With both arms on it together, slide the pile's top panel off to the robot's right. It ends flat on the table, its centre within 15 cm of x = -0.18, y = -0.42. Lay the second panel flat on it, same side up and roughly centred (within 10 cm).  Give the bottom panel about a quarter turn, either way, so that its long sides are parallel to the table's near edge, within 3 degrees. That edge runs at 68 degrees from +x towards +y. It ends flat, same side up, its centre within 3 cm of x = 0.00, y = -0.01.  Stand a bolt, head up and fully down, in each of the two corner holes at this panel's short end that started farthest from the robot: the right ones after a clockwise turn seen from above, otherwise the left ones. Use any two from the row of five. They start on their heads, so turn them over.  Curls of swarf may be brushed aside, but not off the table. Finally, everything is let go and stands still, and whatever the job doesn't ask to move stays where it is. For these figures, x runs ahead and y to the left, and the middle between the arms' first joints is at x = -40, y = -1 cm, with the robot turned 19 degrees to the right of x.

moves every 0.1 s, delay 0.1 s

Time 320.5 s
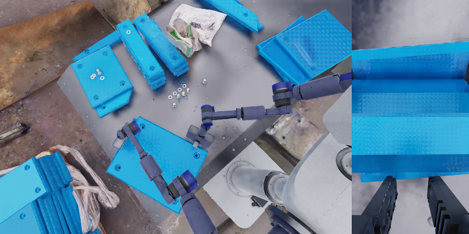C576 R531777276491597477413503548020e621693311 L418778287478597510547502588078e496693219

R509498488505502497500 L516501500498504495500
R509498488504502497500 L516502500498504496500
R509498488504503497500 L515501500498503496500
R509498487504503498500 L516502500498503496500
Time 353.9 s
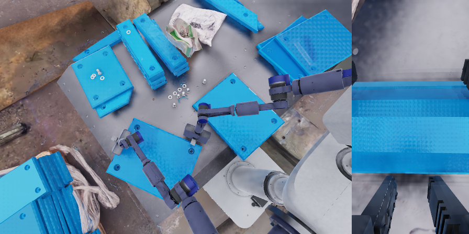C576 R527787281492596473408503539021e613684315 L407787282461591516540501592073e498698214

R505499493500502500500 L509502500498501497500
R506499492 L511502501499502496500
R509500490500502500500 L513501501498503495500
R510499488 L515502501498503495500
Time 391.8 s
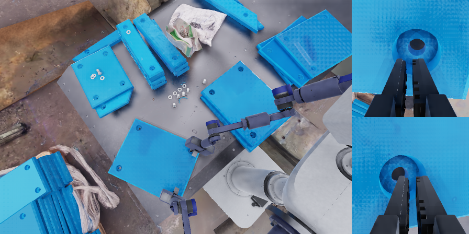C576 R523784267467594487412475541005e626696309 L494784200494600501592506461004e525698117

R500502499 L501502500
R500503499 L500503500
R499504500 L500504500
R499503500 L500504500
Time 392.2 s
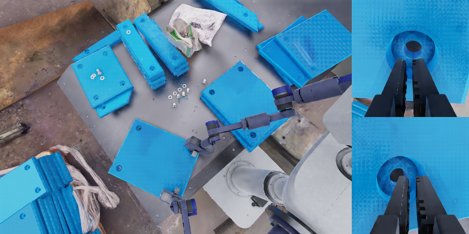C576 R523785267467594487413475542005e626696308 L495785200495600501592505460004e526698117

R499503499 L500503500
R499504499 L501503501
R500502500 L501502501
R500502500 L500503500
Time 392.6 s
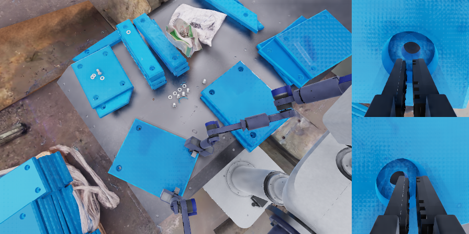C576 R522786266467594487413475542005e625696307 L495786200495600501592505460004e526698118

R500503500 L500504500
R500503500 L500504500
R500503500 L500503500
R500502500 L500502500
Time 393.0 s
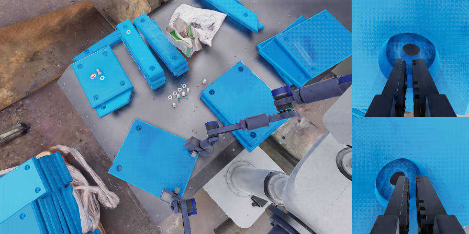C576 R522787266467594487413475542005e625695307 L495788200495600501592505460004e526698118

R500502500 L500503500
R500503500 L500504500
R500503500 L500504500
R500503500 L500503501
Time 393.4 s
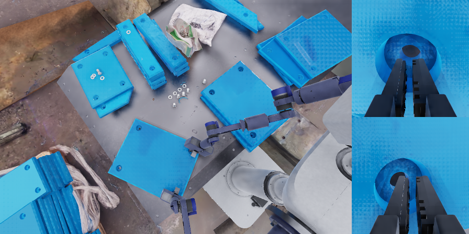C576 R522788266467594487413475542005e625695307 L495789200495600501592505460004e526699118

R500502500 L500502501
R500502500 L500503500
R500503500 L500504500
R500503500 L500504500
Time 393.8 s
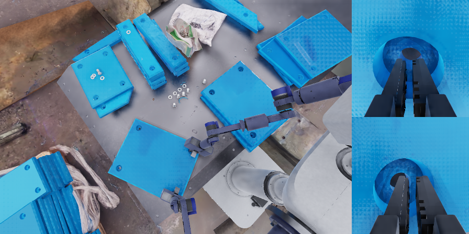C576 R522789266467594487413475542005e624695307 L495791200495600501592505460004e526699118

R500503500 L500503500
R500502500 L500502500
R500503500
R500504500
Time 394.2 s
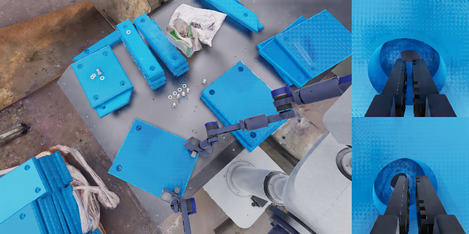C576 R522790266467594487413475542005e624695306 L495792199495600501592505460004e526699118

R500504500
R500502500
R500503500
R500504500
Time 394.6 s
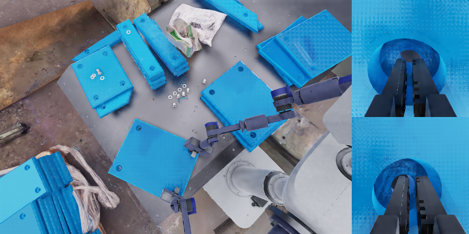C576 R522791266467594487413475542005e624695306 L495792200495600501592505460004e526699118

R501504500
R500502500
R500500500
hold
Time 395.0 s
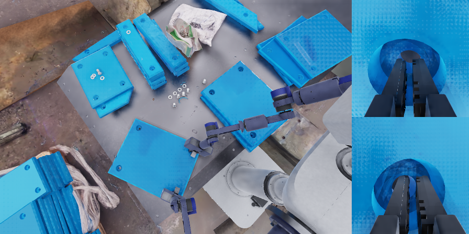C576 R522792266467594487413475542005e623694305 L495792200495600501592505460004e526699118

hold
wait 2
R499500502 L502500500
R498500505 L504500499
R497500505 L505500499
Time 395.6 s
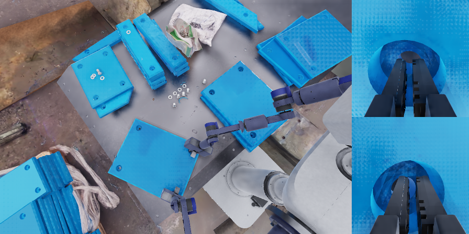C576 R522792266467593487413475542005e623694305 L495792200495600501591505460004e526699118

R497500505500501501500 L504500500
R497500506 L505500499
R497500507 L505499499
R498499508 L507499500500499501500
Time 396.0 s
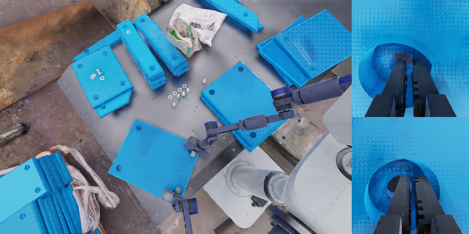C576 R521792267467593486413476543003e623694306 L497792200494600501592506460004e528699118

R500499508502499499500 L509500502
R504500510503498497500 L512500504500499500500
R506500510503497496500 L514500505500498499500
R509500511503497494500 L517500507500497499500
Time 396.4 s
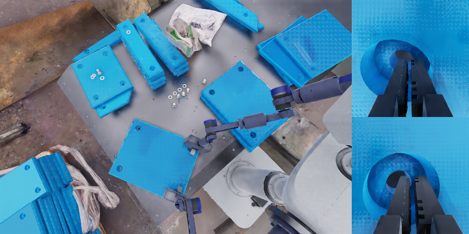C576 R522792271470594488412477540003e622693307 L499791202492600502592508462002e530700119

R509499511503497494500 L519500508500497499505
R510499511502497494500 L521500508500498499505
R511500511502497494500 L521500508500498500500
R510501512502497494500 L521500509500497499500
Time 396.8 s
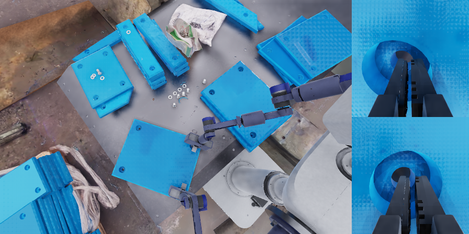C576 R526791275478597491408483535003e620691309 L506791205491600502594509466002e535701121

R510501512502497494500 L522501509499497499500
R510500512502498495500 L522501509499498499500
R511501512502497495500 L521500509500498499500
R511501512502497495500 L521500509500497499500
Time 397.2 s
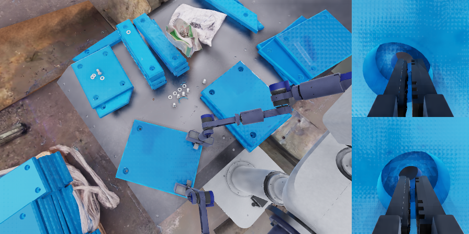C576 R530792280487599493405489530004e618690311 L514791210491600501595509471003e540703125

R510501512502497496500 L522500508500497499500
R510501512501497496500 L521500509500497499500
R510501512501497495500 L521500509499497499500
R509501512501497496500 L521500509499497499500
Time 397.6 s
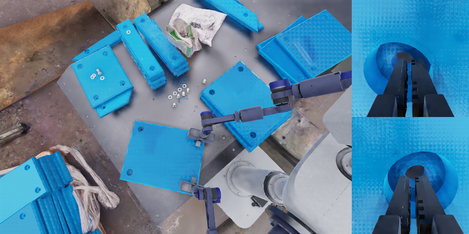C576 R535792285494600494403495525004e618689313 L522791214491600501597509476003e546704129

R509500512501497496500 L521500510500497499500
R510500512501497496500 L521500510500497499500
R510501512501496496500 L521500509500497499500
R509501512501496497500 L521499510500497499500
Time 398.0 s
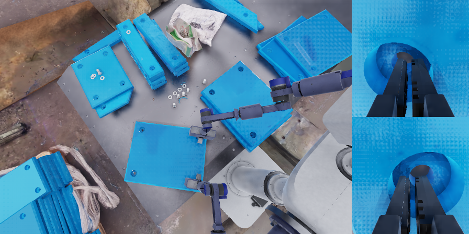C576 R538792290500600496402501520004e618689315 L529790218491600500598509481003e551706133

R508500512500497499500 L520500510500497499500
R509501512500497500500 L520500510500497499500
R509501512500497500500 L520499510500497499500
R508500512500497500500 L521500510500497499500
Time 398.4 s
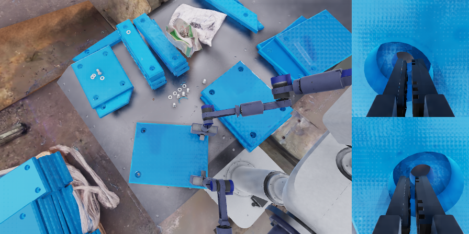C576 R541792295501600496401502515003e620690319 L537790222492600500599508486003e557706137

R509500512500496500500 L520500510499497500500
R508500512500496500500 L520499510499497499500
R508501512500497499500e510506505 L521499511500497499500
R507500512500496499500e509506504 L520500511500496499500
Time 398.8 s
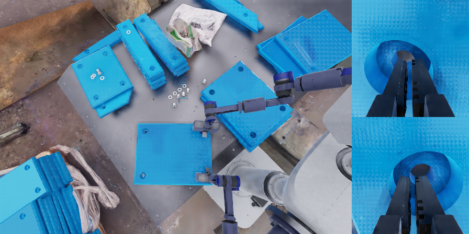C576 R545792300501600496400502509003e625693324 L544790227491600499599509491003e562706142

R507500511500496500500 L520500511500496499500
R506500511500496500500 L520499511500496499500
R505500510500496500500 L520499511500496499500
R503500510500495500500 L519499512500495500500
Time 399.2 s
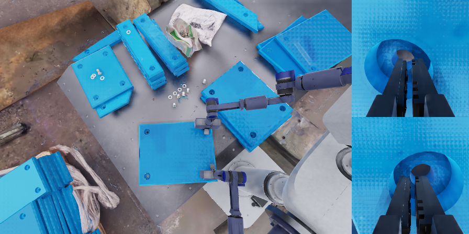C576 R547792304502600495400502503003e628695326 L552790231491600498600509498003e567706147

R502500510500494500500 L519500512500494499500
R500499509500494500500 L519499513500494499500
R498499508500493500500 L519499513500494500500
R495499508500492501500 L518500514500493499500
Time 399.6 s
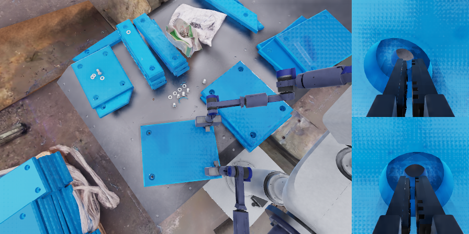C576 R548792308503600496400502493003e628694329 L558790236491600497599509507003e571705152

R500500500500500500500 L500500500500500500500
R500500500500500500500 L500500500500500500500
R499500503500497500500 L499502498499496500500
hold
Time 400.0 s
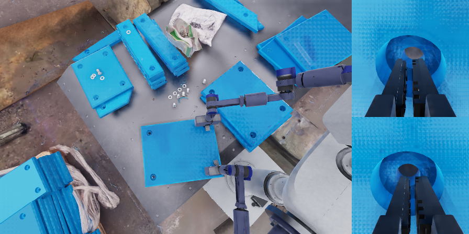C576 R548792309502600496401502488003e628694329 L558790236491599496599510510004e572706153

hold
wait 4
R500500498500502500500 L501500499500502500500
R501500497501503501500 L501500498501505499500
R501500497501502500500 L500500497501504499500
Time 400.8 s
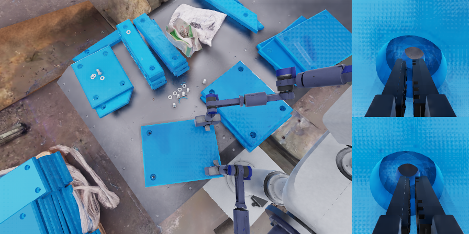C576 R547792309502600496401502490003e628694329 L558790236491600497599509509004e572706153

R501501497500503500500 L501500496500504499500
R501500496500504500500 L501500496500505498500
R502500497 L501500496500504499500
R501500497500502500500 L501500497
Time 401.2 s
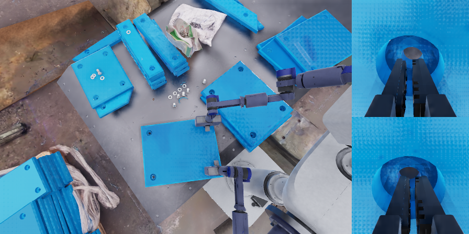C576 R548792308502600497400502494004e628694329 L558789236493600499600507503004e570706151

R501500496500504500500 L501500498
R501500496 L501501498
L501501498
L501500498
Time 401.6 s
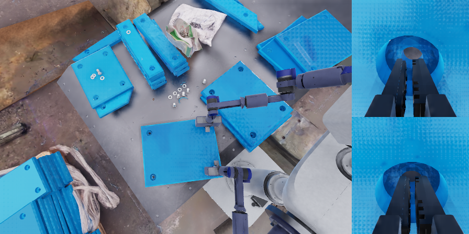C576 R548792308502600497400502498004e629695328 L558789236492600499600508502004e570706150

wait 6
R501501501 L503500500
R501500503500499500500 L505500501500499500500
R500500502 L505501502
R499500502500498501500 L506501502500499499500
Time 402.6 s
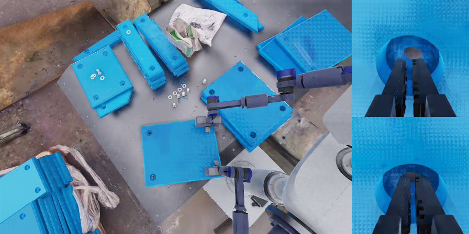C576 R548792307502600497400502497004e629695329 L558789236492600499600508503004e571706151

R499499503 L506500502500498499500
R500500503500498500500 L505500503
R499500503 L505500503500498500500
R499499503500498500500 L506500504
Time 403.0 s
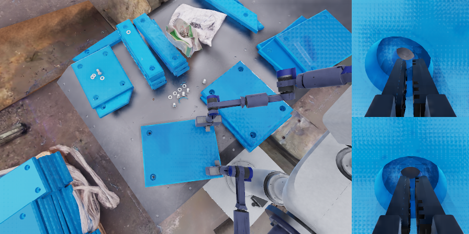C576 R548792308502600497400501494004e629695329 L559790236492600497599508506004e572705152

R499500502500497500500 L507500504500499500500
R498500502 L507500505500498499500
R497499503500497500500 L508500506500497499500
R497499503500496500500 L509500506
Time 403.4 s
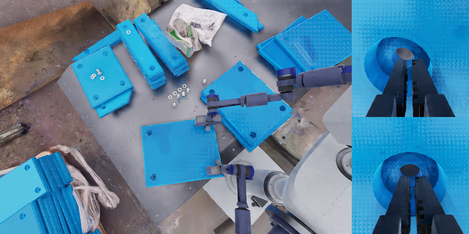C576 R548792309502600497400502491004e628694330 L560790237491600496599509510004e573705154

R497499503500497500500 L509500507501497499500
R496499504500496500500 L509500508501496499500
R496500505500495501500 L510500510500496499500
R496499505500495501500 L511500511500496499500
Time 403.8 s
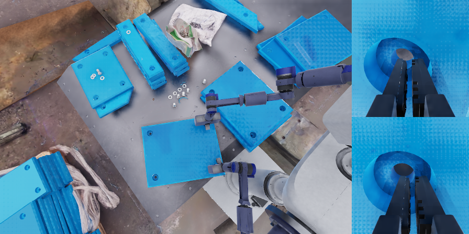C576 R547792312503600497401502484003e627693330 L563790240491599495598510516003e576705158

R495499507500495500500 L512500512501495499500
R493499507500495500500 L512500513500495500500
R493499507500494501500 L513500514500494500500
R492498508500493501500 L513500515501493499500
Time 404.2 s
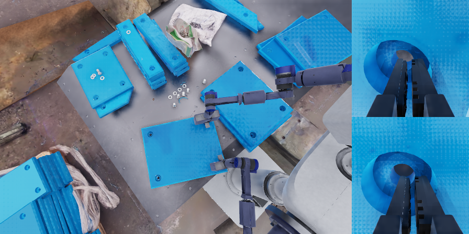C576 R547793315504600498403503477003e625691331 L566790245491599495597510523003e578704163

R491498509499493501500 L513500517501494499500
R491498509499493501500 L514499518500494499500
R490498510500493501500 L513499519500493499500
R489498511500493501500 L512500520501493499500
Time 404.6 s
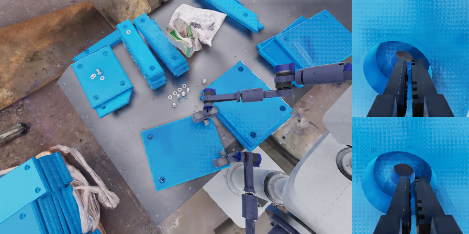C576 R544793319504600498406503467003e622689332 L571790251491599494594510532003e580703170

R489498512500494502500 L512499521501493499500e494503519
R489497512500494503500 L511499520500493499500e491504519
R490498512500493504500 L510499520500494500500
R490499513500494504500 L510499521501494500500
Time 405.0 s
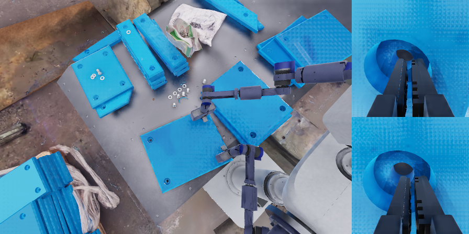C576 R541792324502600498409501458003e620686333 L574790259492599493590511542003e579704178

R491499514501494504500 L510500521501495499500
R491498513501494504500 L510499521501495499500e490502521
R492499513501495504500 L509499521501495499500e487503521
R492498512501495504500 L507500521500495499500
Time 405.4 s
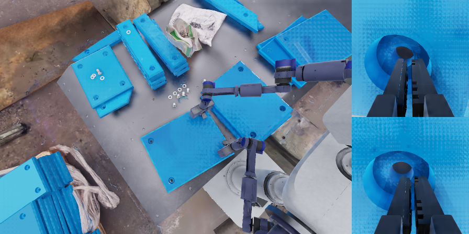C576 R538792329497600499414497450003e620685335 L577790268492599493586510550003e577703187

R492498512501495504500 L508500521500495499500
R495499507500497502500e501501501 L506499513e489502513
R495499507500497502500 L506499513501497499500e486502513
R495498505501498502500e501500502 L504501509e489502511
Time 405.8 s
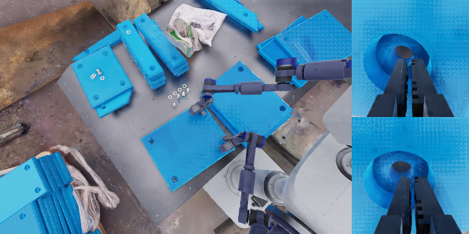C576 R536792334493600499417494445003e621686337 L579790274492599492583511555003e574703195

R495499506501497503500 L506499513500497500500
R495499505500497502500e501499503 L505500509e492500512
R497499502e499499501 L504500505e488504504
R495498505501498502500 L504500509500498499500
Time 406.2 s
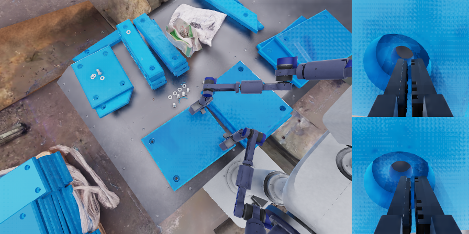C576 R535792336492600500419493442003e622686338 L580790278492599491581512557003e570703200

R495498505501498502500e502500503 L505500509e492499510
R497499501e500500502 L504499505e489503504
R495498504500498503500 L504500510501498499500
R495498505500498502500e502500503 L504500509e493499510
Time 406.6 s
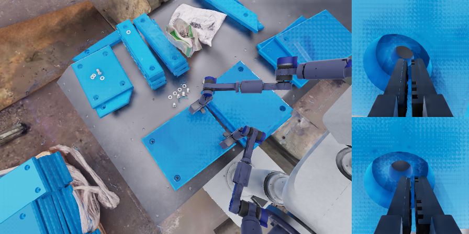C576 R534792337490599500420492440003e622685338 L580790280492599491580512559003e566703203

R494499507501497502500 L505499513501498499500
R495499504501497502500e501499502 L504500509e493497512
R495499505501497502500 L505499511501498499500
R496498503e501500502 L504500507e493498510
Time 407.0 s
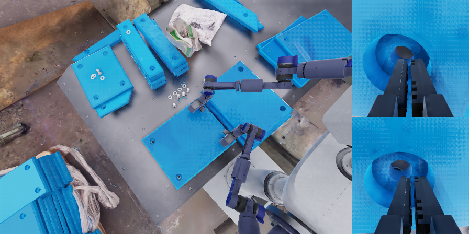C576 R533792340488599501422491438003e622685339 L581790284493599491578512561003e563702208

R496498504501498502500 L504499510501498499500
R496499503 L503499508
R497499501 L503499504
R497499500 L503500502
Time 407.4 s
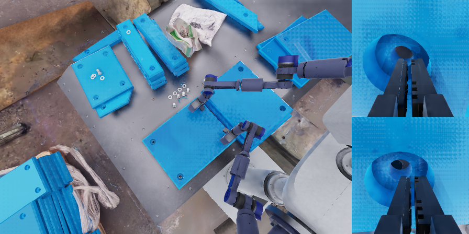C576 R532792341486599501424490436003e623685340 L581790286493599491577511563003e562701211

R498499500 L503499502
R498499500 L503499502
R498499500 L503500501
R498499500 L503500501
R498499500 L503499501
R501501502499500500500 L499501500
R504503505499500499500 L494503498
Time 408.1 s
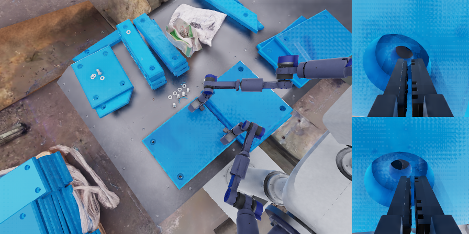C576 R532792341486599501424490436003e623685340 L582790287494599491577511563003e562701211

R504498505 L493501497
R503493505500500499500 L492499497
R502486504 L495489499e487504499
R500478502 L498481500e487503501
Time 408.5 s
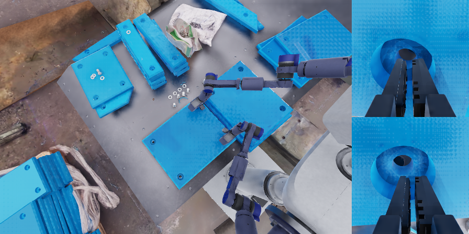C576 R532790342487599500424490436003e624685342 L581789286496600492577508564004e560703209

R500467502500501500500 L497471501
R499456503499502500500 L499462502
R502466510497511502505 L500465501
R504481515495520504505 L500470501
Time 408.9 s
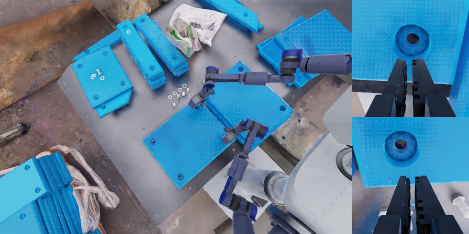C576 R532775343486599499421488440004e628685347 L580776286496600492577509564004e557703209

R506492518493526504500 L499485500
R507499521492531504500 L500497500e490500504
R507501522491533505506 Le488501505
R507501522491533506506e524518497
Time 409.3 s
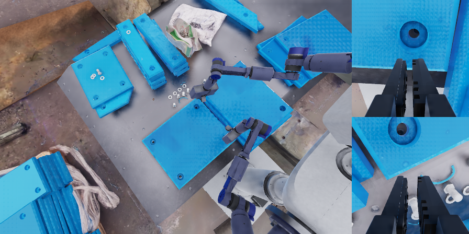C576 R534771351479598495404479480008e636689351 L580770286496600492577508564004e556703210

R507500523491534506505e523518494
R507500522491534505500
R508502523491534505505
R507502522491534506500 Le491500504
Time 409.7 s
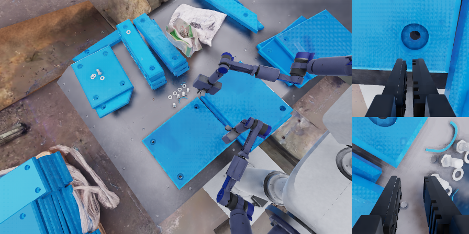C576 R537771360468595495411472535016e646696350 L580770287495600492577509564004e554704210

R508502522491534505505 Le489500505
R508501523491534505500
R507500523491534506505
R508501523491534506500
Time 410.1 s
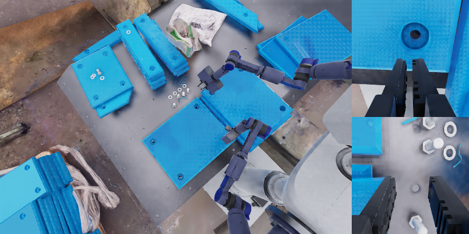C576 R539771370459591501445474579023e653702345 L580770286495600492577509563004e552704211

R508501522491534505500
R507501522491534505500
R506501521491533506506 Le491499505
R507501521491533505506 Le490499505
